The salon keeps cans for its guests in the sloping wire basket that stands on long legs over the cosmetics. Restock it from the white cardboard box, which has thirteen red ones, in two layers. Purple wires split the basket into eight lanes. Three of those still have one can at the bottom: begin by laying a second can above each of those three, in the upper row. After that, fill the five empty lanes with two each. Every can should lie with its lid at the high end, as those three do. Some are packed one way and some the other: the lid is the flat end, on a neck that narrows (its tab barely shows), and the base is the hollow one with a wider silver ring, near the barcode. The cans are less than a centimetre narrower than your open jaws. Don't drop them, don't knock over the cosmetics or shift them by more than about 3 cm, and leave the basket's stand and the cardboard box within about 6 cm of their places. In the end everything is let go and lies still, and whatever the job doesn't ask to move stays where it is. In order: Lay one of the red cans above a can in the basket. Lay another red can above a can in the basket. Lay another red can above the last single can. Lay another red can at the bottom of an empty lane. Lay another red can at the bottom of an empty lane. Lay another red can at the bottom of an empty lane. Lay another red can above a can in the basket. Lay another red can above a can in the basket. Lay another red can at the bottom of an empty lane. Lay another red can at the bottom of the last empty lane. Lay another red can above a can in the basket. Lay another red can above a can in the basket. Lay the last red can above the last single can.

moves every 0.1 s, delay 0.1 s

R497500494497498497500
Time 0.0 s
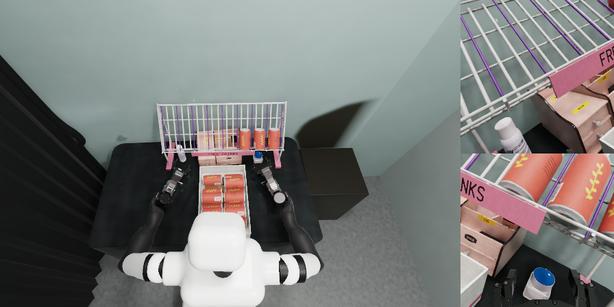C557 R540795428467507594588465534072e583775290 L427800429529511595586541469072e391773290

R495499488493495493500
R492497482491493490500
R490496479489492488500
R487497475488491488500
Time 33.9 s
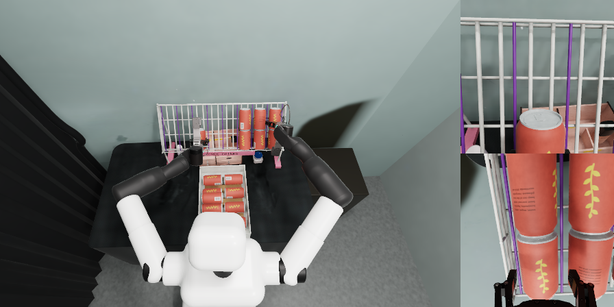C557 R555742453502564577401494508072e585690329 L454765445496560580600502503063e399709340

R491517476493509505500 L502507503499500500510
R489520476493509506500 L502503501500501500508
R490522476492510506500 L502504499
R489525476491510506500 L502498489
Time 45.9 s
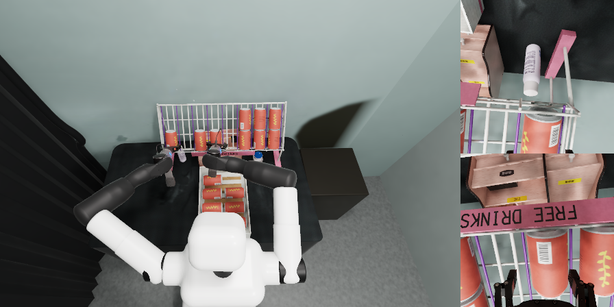C557 R480763435503566575401491511072e544696346 L418763430493565576402507484071e378697318

R504510485493506504500 L510509479496494495500
R509513481491509506500 L512513471494490493500
R506511485493507505500 L512511475495493494500
R507513486493507505500 L513512476495492494500e497508499
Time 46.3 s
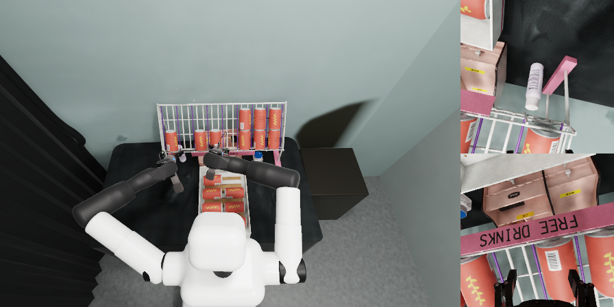C557 R482764430505571570403486521072e547697346 L421766422490569572404513474071e377698316

R509516483491510506500 L513516470494489492500e497509500
R508515485492508505500 L515516473494492493500
R507515486492508505500 L513516473494492494500
R510518484490510506500e504498499 L515517470493490493500
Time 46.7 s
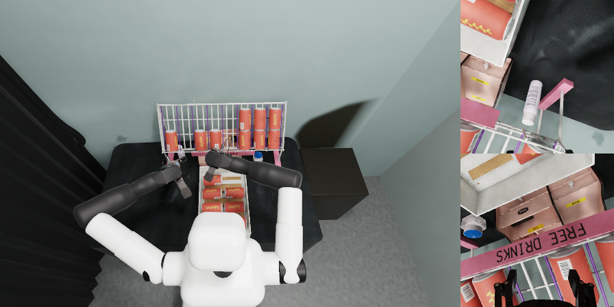C557 R486769425508579561409480537072e550699346 L426770411487575565412521458071e376700317

R508516486492508506500e503496499 L515517472494492494500
R510513490494508504500 L515516473494492494500
R510517486491510505500 L516519469493490492500
R509517486491509505500 L515516472494491493500
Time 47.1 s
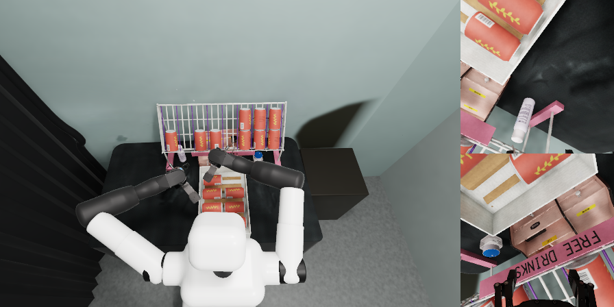C557 R490774419508586550418477552072e552699346 L432775400486582556422526443071e377701318

R509517488492509505500 L515517471494491494500
R509519486492510506500e504499499 L517519469493490493500
R508518487492509505500e503496499 L516518471493492494500e506495507
R510515489493509504500 L516517473494491494500e507494508
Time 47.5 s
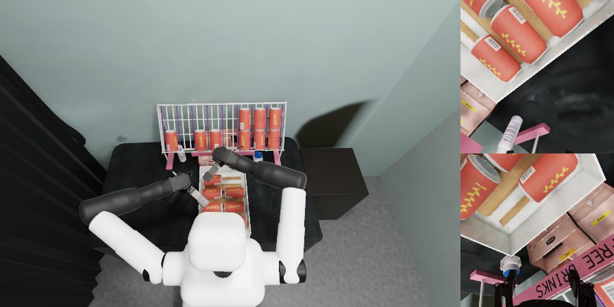C557 R493780415507591540428477565072e554701346 L437781389487587547434528431071e378702320

R509517487492511505500 L517517472494490494500
R508518486492510504500 L516517473494492495500
R506518485493509504500 L518518472493491495500
R506519484492511505500e503502500 L520519470492489494500
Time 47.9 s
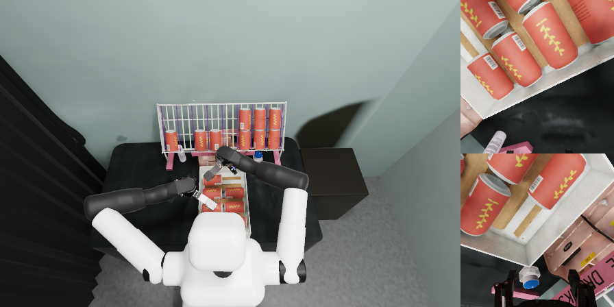C557 R496785411506595531440479577072e556702346 L443786380488591539448527419071e381701324

R505519484492510504500e502500500 L519517473493491495500e509502511
R506517487494510502500 L519517474493491495500e511502512
R504518484494511503500 L520518473493490495500
R504519484494510503500 L519517475493491496500
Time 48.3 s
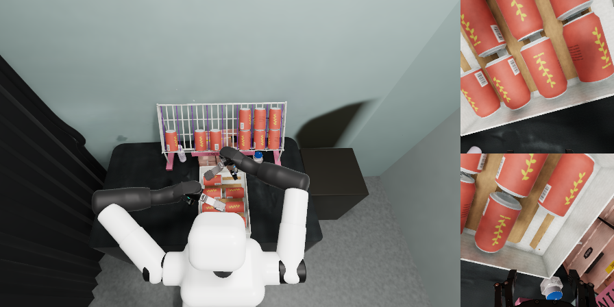C557 R498791406505597522453483587072e557703346 L450792371490595530462524411071e385704328

R503519483494510503500 L520518474492491496500
R502520481493511503500 L522519473492490495500
R501519482493510503500e501505500 L521518475492491496500
R501519482494510503500e502505500 L521518474492490496500
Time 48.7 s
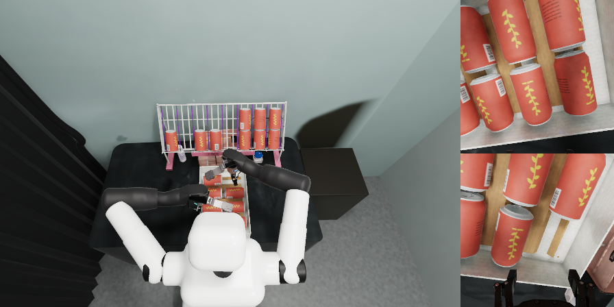C557 R499798399503599512471489595072e559708346 L460799359494598516478515403071e390709334

R504518484495510501500 L519516478494490497500
R502518482494509502500 L517515479494489498500e524483514
R500512488496505502500 L510512485495493499500e517490509
R500510489497504501500 L507509489497495499500
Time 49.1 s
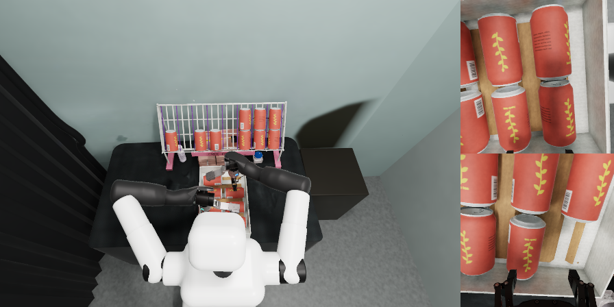C557 R501803395502600507484493598072e560711346 L467804352496600508491508401071e397705338

R500510489496505501500 L508509488497495499500
R500511489496505501500 L509510486496496498500
R500509491497504501500 L507508489496496499500
R500508492498503501500 L505507490496496499500e508496504
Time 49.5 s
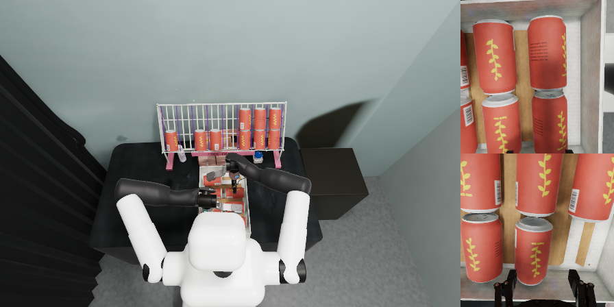C557 R501806392502600504491496600072e561713346 L470806348498600504498504400071e400706340

R500507493498502501500 L504506493498498499500e508492503
R499507492497502501500 L502505495499498500500
R499507492498502501500 L503505493498498500500
R500506493498502501500 L504506492497498499500e509492503
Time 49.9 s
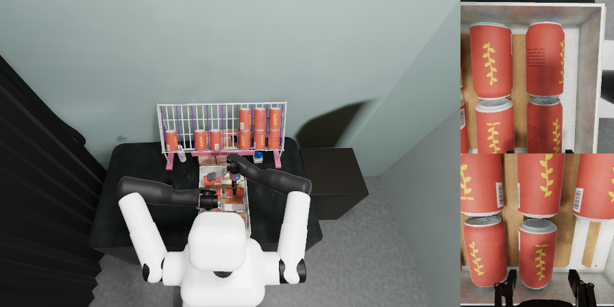C557 R501807391501600502494498600072e562714346 L472807347499600502501503400071e402704341

R499505493 L503505493497498499500e511485503
R499504495 L498502498
R499504496 L497502498
R499503496 L498502497
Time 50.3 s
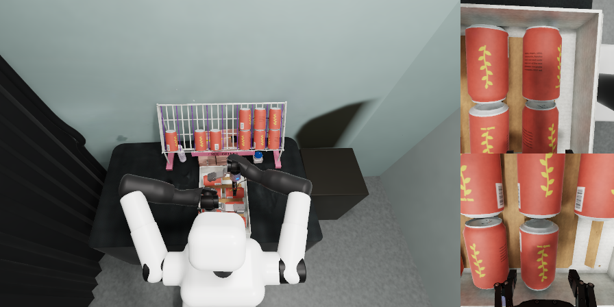C557 R501808390500600501496499600072e563715346 L473808345500600500503500400071e405702342

R499503496 L499502497
R499503496 L499502497
R499502497 L499502497
R499502498 L500501498
L500501498
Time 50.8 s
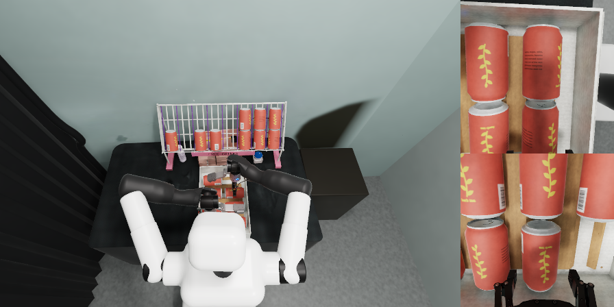C557 R501808390500600501496499600072e563715346 L473809345500600500504500400071e405702342

hold
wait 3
R500511499500501500500 L500511500
R500522499 L501522499500501500500
R500529498 L500530499e517505509
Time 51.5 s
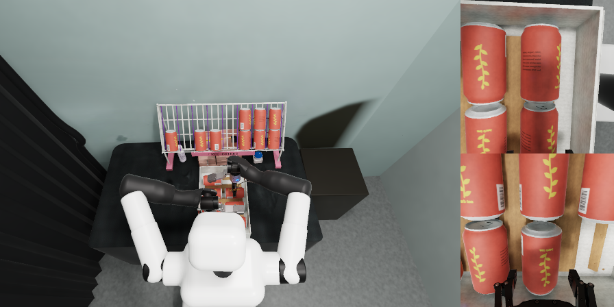C557 R501813389500600501497499600072e562718346 L473813344501600500503500400071e406703343

R500531500 L500532499e520504510
R500524500 L497523502
R500516500 L498515501
R500507501500501500479 L500507501501500501479
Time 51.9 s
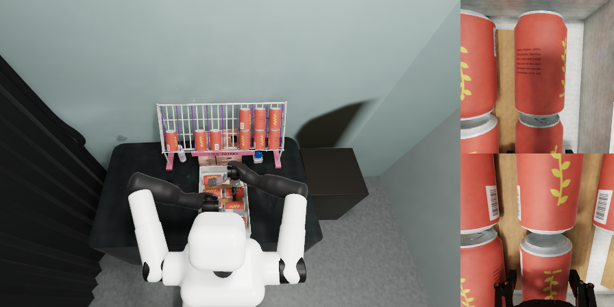C557 R501822389500600500497500600072e561723346 L473823344501600499502499400071e411705345

R501503501500501500479 L500503501501500500479e507495502
R501501501500500500486 L500501501500500500486e506493501
R500501500500500500489 L500500501500500500488
R500492499500500500489 L500491501500500500488
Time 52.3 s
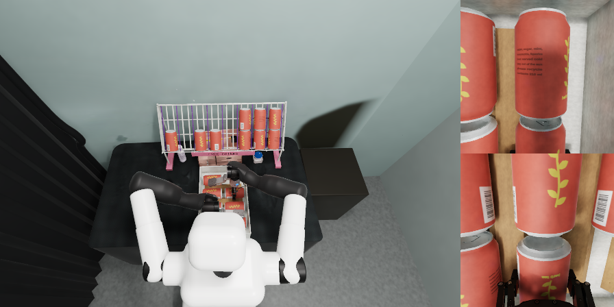C557 R501823389500600501497499600063e560723346 L473823344500600500502500400063e412704345

R501483499500500500489 L500482501500500500488
R498467506501497499490 L501465512503498496490
R496455515503494499490 L502452522507495492490
R493452522506491498490 L497448531510492489490
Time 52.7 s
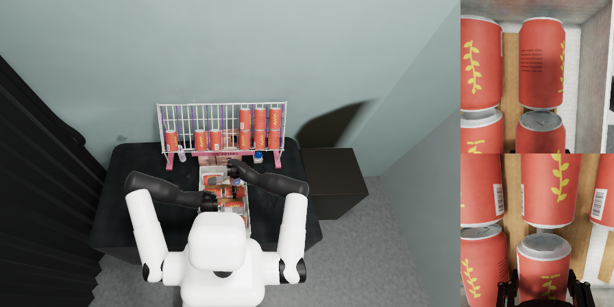C557 R501813390501600501493499600063e560718346 L473812347505600503506503400063e405698340

R492455522506488497490 L493451534511491487490e458475465
R493459524506486497490 L484456538512490486490e454485458
R496461527508486497490 L477459540512490487490
R497464527509486496490 L471463540511488487490
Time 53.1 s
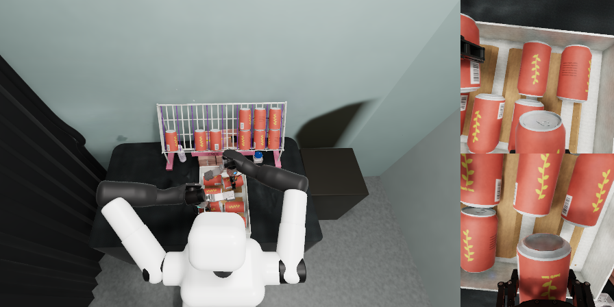C557 R499797399504600509473493596063e556706346 L468794361523595519520515403063e388692326

R496466526509485495490 L469465542511488486490
R496471523508487496490e486476496 L472472536509489489490e467519460
R496475519506489496490e488478496 L476477531507490492490e477520470
R498476518507490496490 L480480527506491492490
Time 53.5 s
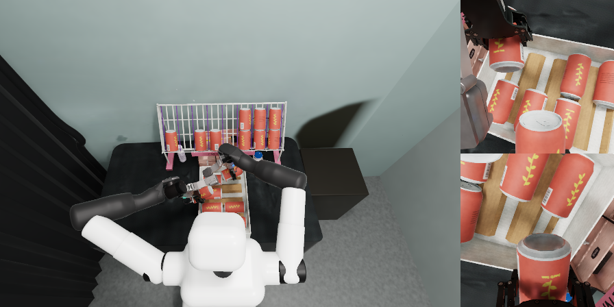C557 R497788406507598518456487589063e553699346 L458784374533589533535521409063e375696312

R498483513505494498490 L486485520505494494490
R497483512505494497490 L486485521504493495490
R495480514506491496490 L483481526505491494490
R494476517508490496490 L479478532506489493490
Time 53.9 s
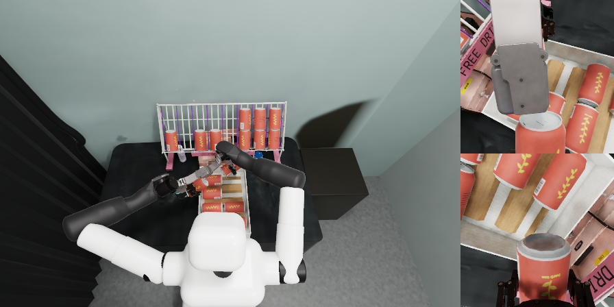C557 R496781411509596526444483581063e550694345 L451778384536583542548522415063e370700305

R496482512506493498490e493485495 L486483523505493495490
R493476515507491497490e489483494 L482477529505490495490
R491467522510486493490 L476467539506485493490
R487461527512485493490 L471460548507481492490
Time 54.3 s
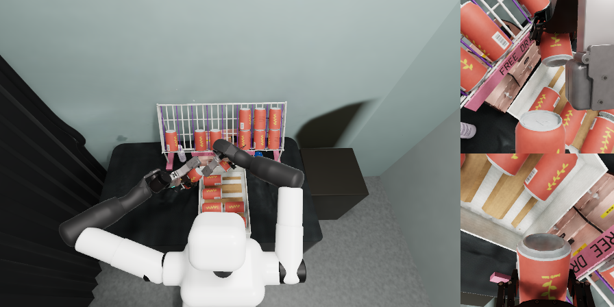C557 R494774415510593535433481572063e547689343 L446772393536578550560522423063e369701303

R487462527512485493490 L472462546506481492490
R486462528512485493490 L473462546505482493490e503502509
R485462528511485493490 L474462546505482494490e505501513
R485462528511485493490 L475464545505481493490
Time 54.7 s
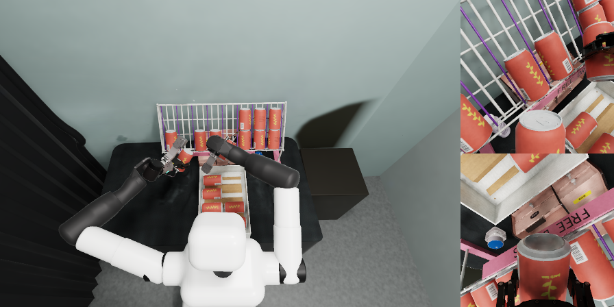C557 R488759427510585552414481548063e541684341 L434756414527570566583517447063e370700305

R486462528512485494490 L476465543504482493490
R486463527512485494490 L476464543504482494490
R487463527512485493490 L477464543505482494490
R486465526512485493490e497502501 L479465540504483494490
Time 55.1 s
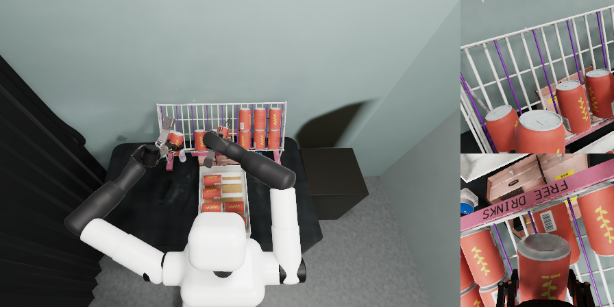C557 R482746438504575566404485524063e537682340 L424744431515565574595510472063e375698313

R487466525511485493490e499505502 L479467538504483494490
R486471522509486495490 L481469536504485495490e515498522
R489472522510488495490 L483472533504486495490e515499521
R491476518509490495490 L486477526503488495490
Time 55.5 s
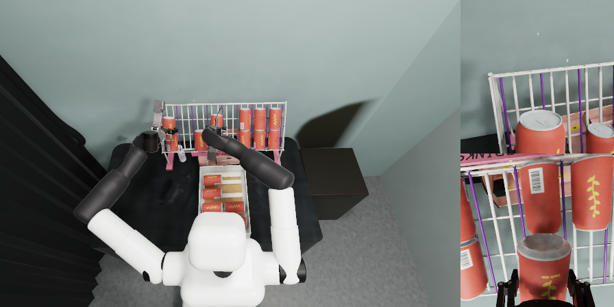C557 R477735447496566575400493501063e536683340 L416734445502562578600503495063e380696320

R494479516508491496490 L489480522503491496490
R497485510505495498490e503504502 L494486513502495498490
R501491504e504504503 L498492505
R500495501 L500495501
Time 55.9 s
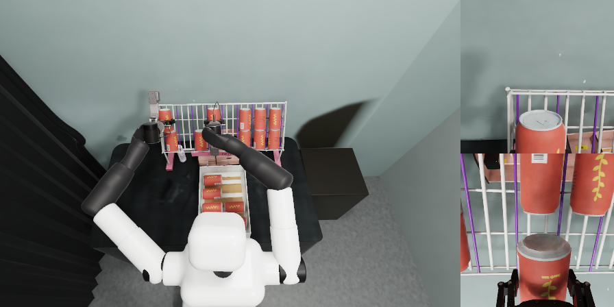C557 R475731450492561579400497492063e535683340 L414730450498561579600500503063e384695324

R501495502 L499495501
R501495502 L500495501
R501495502 L500496501
R501496501 L499497501
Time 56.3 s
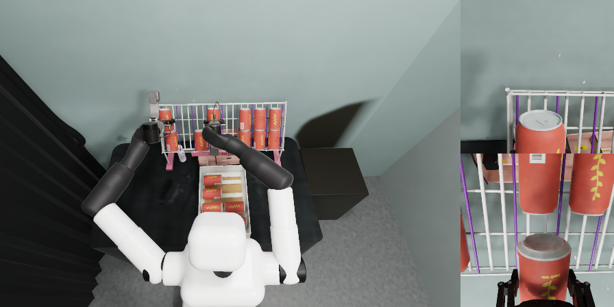C557 R475731450492561579400497492063e535684340 L414729450498561579600500503063e384695325

R501497501 L499497501
R500497501 L500498500
hold
hold
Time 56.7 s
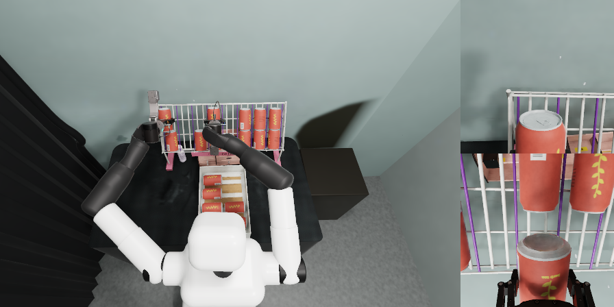C557 R476730451492561579400497493063e535684340 L414729450498560580600500503063e384695325

hold
hold
R500510507 L500509508
R499519515500501501490 L500519516500500501490
R499529520 L499529521
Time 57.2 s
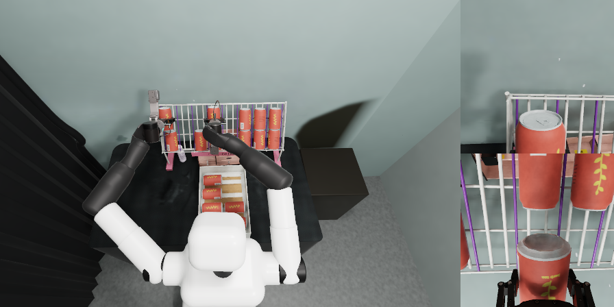C557 R476731453492560580400496493063e534685341 L414729452498559580600500503063e385696326

R499532521 L498533523499500502490
R500524515 L497524516
R500518511e489525505 L497520511
R499516512e488528504 L497517512
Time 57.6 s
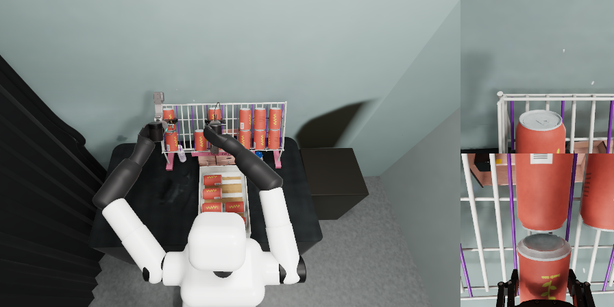C557 R476740460493560580400497493063e528695344 L414739460497560580600502502063e390699332

R498516507498501502514 L498514508499500500514
R497510502498501501510 L498509504499500500510
R498505500499500501508 L498505502499499500508
R496508498 L499507500
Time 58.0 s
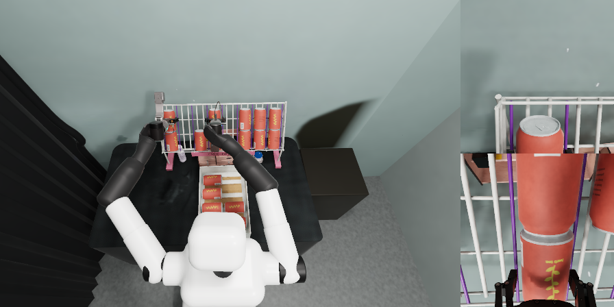C557 R476743464493559580400496494071e527701345 L414741463497559581600502502071e392700333

R499500489 L500500490
R501492481 L500493481
R503495473495505503500 L505495474496507503500
R504503468492512506500 L511503471492513506500e485498485
